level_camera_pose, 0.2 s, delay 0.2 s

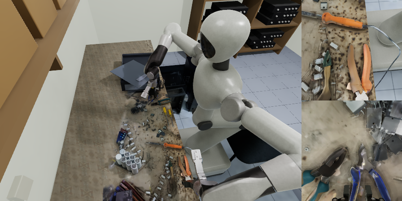R 17 949 869, -1 100 0, -87 -1 50, 23. L 200 872 220, -6 90 43, 99 1 13, 48. Camera 990, 0 75 66, 100 0 0
R504737467499600500413499550023 L550718305494590543599501513048

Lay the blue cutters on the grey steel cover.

R504740467500600500413500549023 L550718305494590543599501513049
